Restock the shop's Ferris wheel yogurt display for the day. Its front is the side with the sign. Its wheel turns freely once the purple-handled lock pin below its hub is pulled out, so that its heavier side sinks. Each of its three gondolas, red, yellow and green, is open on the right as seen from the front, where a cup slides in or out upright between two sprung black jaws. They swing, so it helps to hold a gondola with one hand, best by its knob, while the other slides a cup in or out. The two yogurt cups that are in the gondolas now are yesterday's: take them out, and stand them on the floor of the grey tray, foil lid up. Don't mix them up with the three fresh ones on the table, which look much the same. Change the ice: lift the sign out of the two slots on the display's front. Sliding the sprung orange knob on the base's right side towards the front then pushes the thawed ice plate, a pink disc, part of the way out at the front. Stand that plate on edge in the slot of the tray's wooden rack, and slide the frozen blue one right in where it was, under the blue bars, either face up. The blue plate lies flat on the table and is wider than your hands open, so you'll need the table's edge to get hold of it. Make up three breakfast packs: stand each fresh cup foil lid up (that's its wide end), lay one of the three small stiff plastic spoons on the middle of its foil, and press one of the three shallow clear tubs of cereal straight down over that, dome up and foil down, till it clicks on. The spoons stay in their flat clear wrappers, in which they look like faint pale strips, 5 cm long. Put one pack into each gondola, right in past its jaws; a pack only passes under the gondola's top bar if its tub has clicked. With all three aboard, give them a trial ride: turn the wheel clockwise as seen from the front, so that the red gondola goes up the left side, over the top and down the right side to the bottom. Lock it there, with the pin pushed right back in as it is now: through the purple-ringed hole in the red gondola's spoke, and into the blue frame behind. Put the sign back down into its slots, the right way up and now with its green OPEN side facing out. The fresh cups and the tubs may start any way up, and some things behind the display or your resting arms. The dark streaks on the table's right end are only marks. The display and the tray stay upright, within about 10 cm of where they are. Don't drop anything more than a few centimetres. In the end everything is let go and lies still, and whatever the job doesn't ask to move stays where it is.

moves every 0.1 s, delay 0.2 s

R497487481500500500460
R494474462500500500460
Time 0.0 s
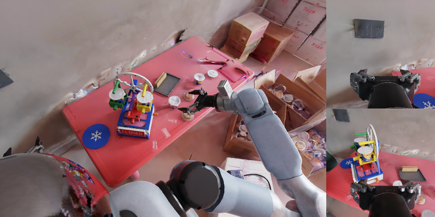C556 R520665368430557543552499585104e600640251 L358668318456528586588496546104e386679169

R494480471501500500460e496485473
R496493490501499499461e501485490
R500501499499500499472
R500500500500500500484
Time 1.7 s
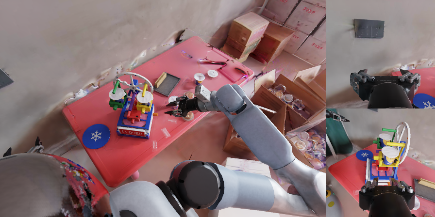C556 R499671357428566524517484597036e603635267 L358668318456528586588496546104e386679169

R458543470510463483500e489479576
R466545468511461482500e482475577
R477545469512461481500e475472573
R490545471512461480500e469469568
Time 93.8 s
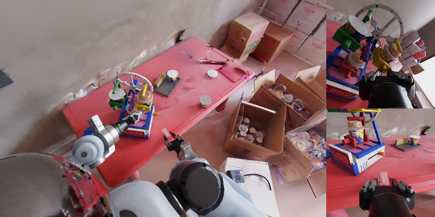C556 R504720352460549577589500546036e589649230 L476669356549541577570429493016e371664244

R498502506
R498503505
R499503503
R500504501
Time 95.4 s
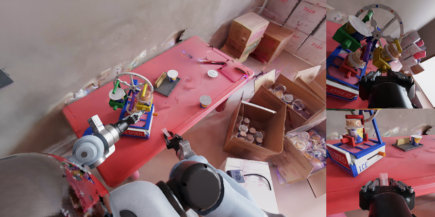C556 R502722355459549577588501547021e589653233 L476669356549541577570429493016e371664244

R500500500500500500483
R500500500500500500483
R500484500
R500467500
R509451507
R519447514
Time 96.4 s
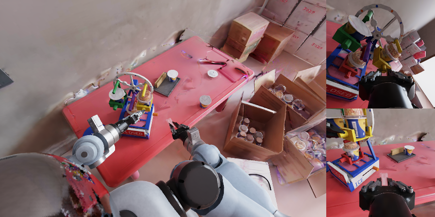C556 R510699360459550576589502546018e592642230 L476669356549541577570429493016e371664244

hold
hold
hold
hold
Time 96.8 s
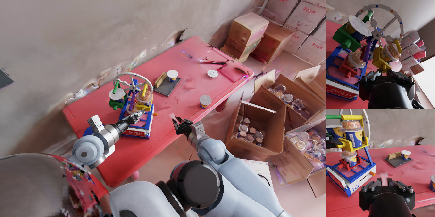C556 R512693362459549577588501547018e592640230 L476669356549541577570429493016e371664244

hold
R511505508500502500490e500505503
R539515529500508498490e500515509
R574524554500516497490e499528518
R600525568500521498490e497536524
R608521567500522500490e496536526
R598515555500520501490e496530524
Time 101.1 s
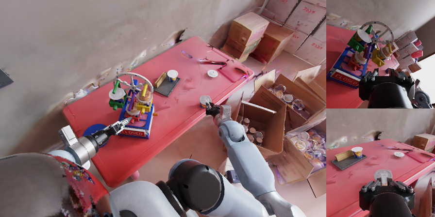C556 R563704395491550586599500511018e591657242 L464654337550541576570429492032e360657228

R499504511e508495513
R499504510e509492513
R500504508
R500505506
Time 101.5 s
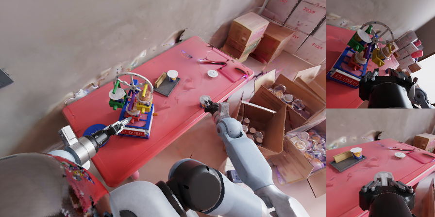C556 R562705400491550586599501511018e592658247 L464654337550541576570429492032e360657228

R499502507
R499501505
R500502502e504494504
R500504500e505493503
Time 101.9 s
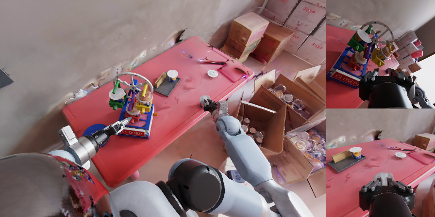C556 R562707402491550586599500511018e593657251 L464654337550541576570429492032e360657228

R501504499500500500514
R501502499500500500513
R501501499500500500511
hold
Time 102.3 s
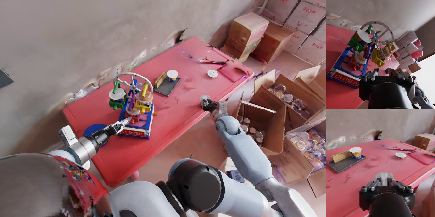C556 R562707403491550586599500510023e594656252 L464654337550541576570429492032e360657228

R500490499
R500480499
R500482500e505490500
R499492500e504492501
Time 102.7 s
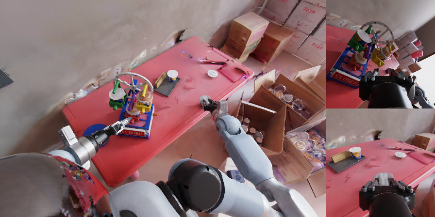C556 R562706402491550586599501510029e595655252 L464654337550541576570429492032e360657228

hold
hold
hold
L494503507e499500498
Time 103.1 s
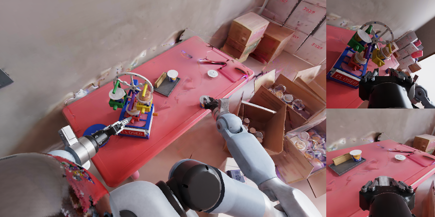C556 R562703402491550586599501510029e596653252 L464654337550541576570429492032e359657228

L480510522e498499493
L460521537501499500500e496498487
L446531542e494497483
L445535535498498500500e495497484
L460527521497499499500e497498490
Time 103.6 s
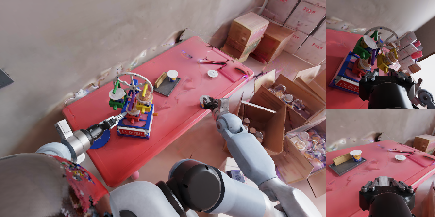C556 R562703402491550586599501510029e596653252 L454659346551540576570429490032e359656226

L481513509e499499495
L495503502
hold
hold
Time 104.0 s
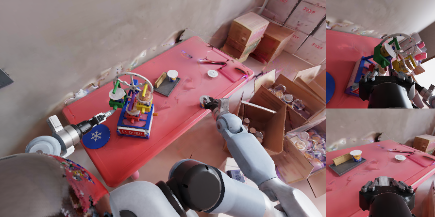C556 R562702402491550586599501510029e596653252 L441667354550541576570429493032e357655222

hold
R474504495499495506500e500500501
R407511478496485521500e500502503
R335507448493474538500e499504505
R383500459495481527500e499503504
R380481443494480531500e499503504
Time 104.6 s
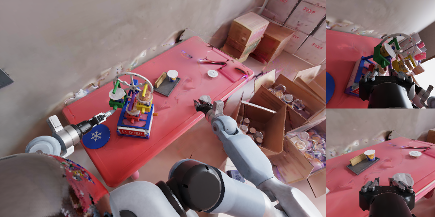C556 R537705396468548582595522523029e596653252 L441667354550541576570429493032e357655222

R357456420491477545500e499504506
R398466437493483531500e499504504
R434464451494489524500e499503503
R450464460494492522500e499502503
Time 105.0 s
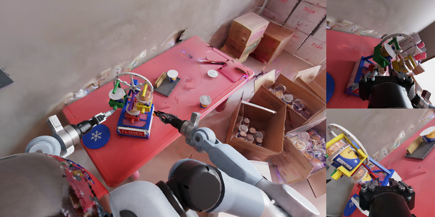C556 R486695371427528562561567542029e595654254 L441667354550541576570429493032e357655222

R468478473497494512500e500501502
R493495494500498503500
hold
hold
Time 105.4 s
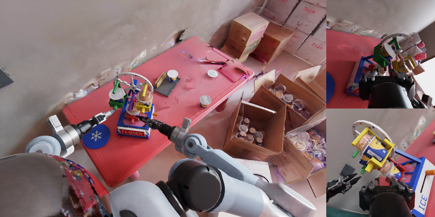C556 R470684358417514553541581543029e595655255 L441667354550541576570429493032e357655222

hold
hold
R496497498497501505500e498504497
R489488493490504517500e491513491
R483479490483507532500e483523484
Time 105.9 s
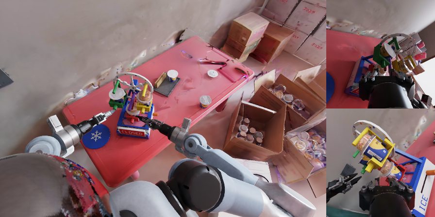C556 R470684358416513553539582542029e595656255 L441667354550541576570429492032e357655222

R482474491479509541500e476530481
R487479496478511541500e473532482
R492487500480511535500e475527485
R495494500486507523500e482518491
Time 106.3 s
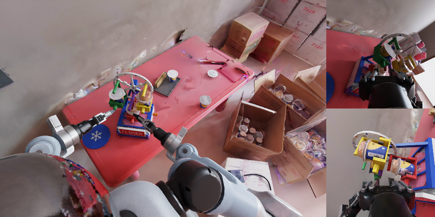C556 R464675355423489562500599517029e588664249 L441667354550541576570429492032e357655222

R497499499494502509500e492508496
hold
hold
hold
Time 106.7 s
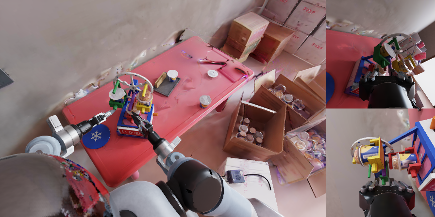C556 R463673355432480571474597502029e582671246 L441667354550541576570429492032e357655222

hold
R499499503 L501501503
R498499505 L502501505
R497498506 L502502507
R498499506 L500502507
R498499505 L500502507e498494506
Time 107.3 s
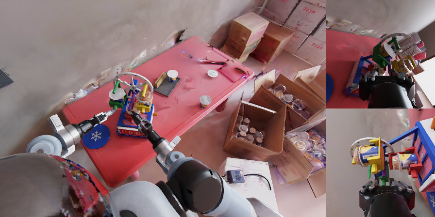C556 R462672356432481571474597502029e582672246 L442667355551541576570429492032e358655223

R498499505 L500502506e497492506
R498499505 L499502506
R498499505 L499502506
R498499505 L500501507
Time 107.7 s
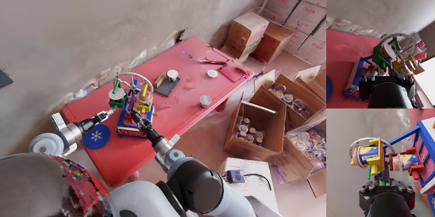C556 R461672358432480571474597502029e581673248 L443668356551541576570429492032e357654225

R498499505 L500501507
R498499505 L500501507
R498499505 L499502507
R498499505 L500502506e499495505
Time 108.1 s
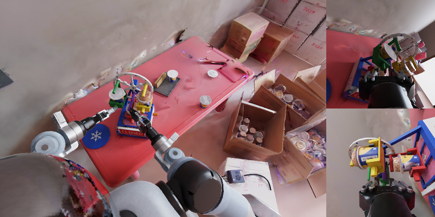C556 R460672360432480571474597502029e580674249 L444668358551541576570429492032e358654227

R498499504 L499501505e498494505
R499499502500501500470 L499500504500499501469
R500500501500501500470 L498500503500499500469
R499500500500500500480 L499501502500499500479
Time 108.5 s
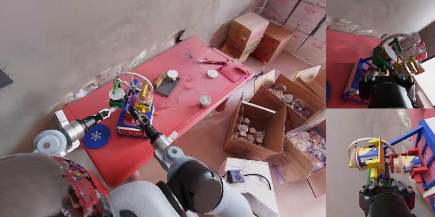C556 R460671362432480571474597502024e580676251 L444669360551541576570429492027e358653228

R499500499500500500485 L499500501501500500485
R499500499500500500485 L499500501501500500485
R499500499500500500485 L499500501500499500485
hold
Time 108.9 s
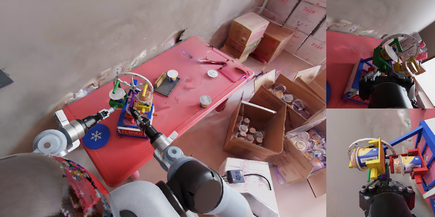C556 R460672362433480571474597502015e579676251 L444669360550541576570429492016e358653228

hold
hold
hold
R499500494
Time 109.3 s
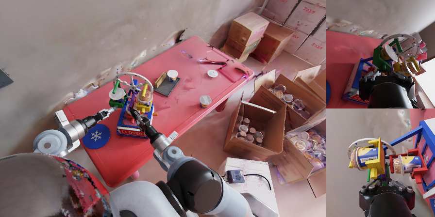C556 R460672362433480572474597502015e579676250 L444669360550541576570429492016e358653228

R498500488
R498500484
R498500484
R499500490
R499499491
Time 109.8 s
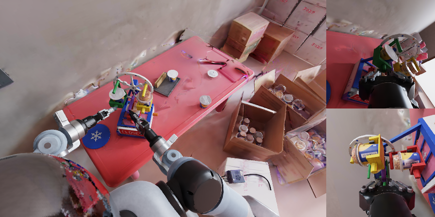C556 R459672357433480571474597502015e580675248 L444669360550542576570429493016e358653228

R499500488
R499499485
R499499485
R499498491
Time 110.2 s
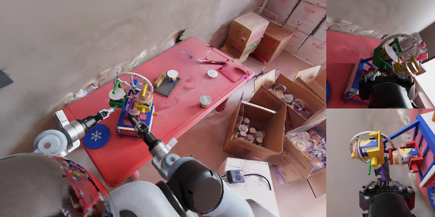C556 R458672353433481571474597502015e580673245 L444669360550542576570429493016e358653228

R499495491
R500491488
R506481492506496497490
R514473498511491494490
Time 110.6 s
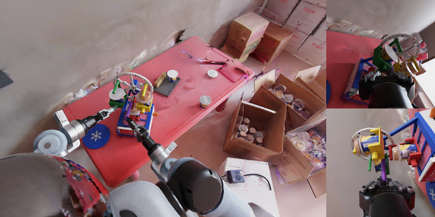C556 R457671348433481571474597502015e582670243 L444669360550542576570429493016e358653228

R518470503513490492490
R518471503513490492490
R518470502513490493490
R518471503513490492490
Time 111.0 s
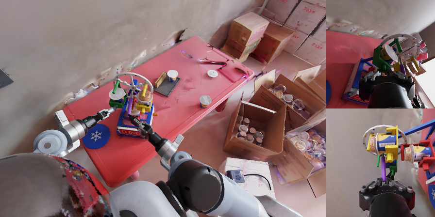C556 R462661347423478560481597512015e590660248 L444669360550542576570429493016e358653228

R517472503513490492490
R518471503514490492490
R519473504513490492490
R518473504513490492490
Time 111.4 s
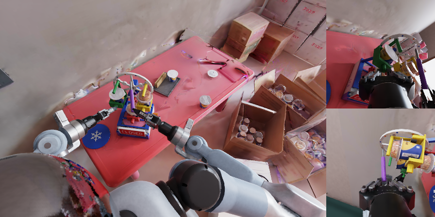C556 R469650347413477542488595527015e598648254 L444669360550542576570429493016e358653228

R518473505513490492490
R519473505513491493490
R519473505513491493490e509473519
R518472505513491492490e510468523
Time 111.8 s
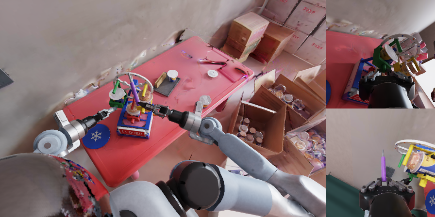C556 R475639347405480524492590542015e602640259 L444669360550542576570429493016e358653228

R511485504508494494490
R505495504503499498490
hold
hold
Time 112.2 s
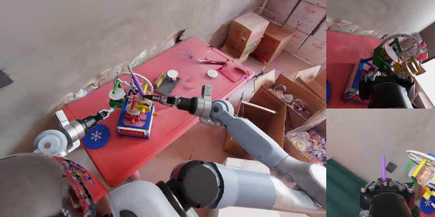C556 R481631348402485512494584554015e604632265 L444669360550542576570429493016e358653228

hold
R504506509502502498490e500500502
R515525529507506491490e500502505
R531546553512512483490e500504509
R545555568513515479490e500504510
